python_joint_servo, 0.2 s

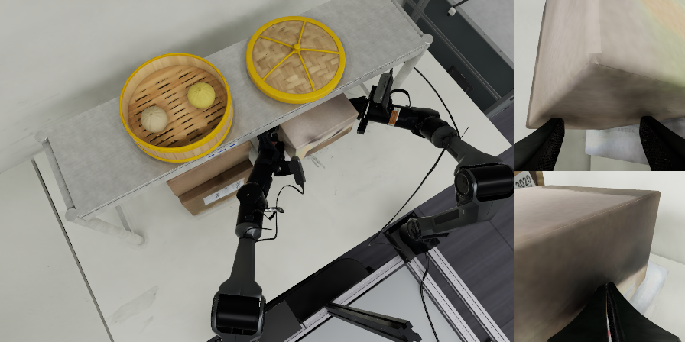R joints -26 91 -47 -80 -60 48, 404 -274 215, 78 59 -22, 61 -79 3, 0. L joints -38 104 -75 72 -12 1, 412 -64 221, 61 -70 -37, -51 1 -86, 62. Camera 114 180 1099, 26 -16 -95, -52 -86 0
right.servo_j([-0.449, 1.595, -0.814, -1.396, -1.048, 0.834])
right.gripper.move(0.000)
left.servo_j([-0.668, 1.821, -1.306, 1.258, -0.213, 0.014])
left.gripper.move(0.062)

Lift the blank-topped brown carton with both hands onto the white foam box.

right.servo_j([-0.477, 1.572, -0.798, -1.395, -1.071, 0.837])
left.servo_j([-0.673, 1.795, -1.274, 1.256, -0.217, 0.043])
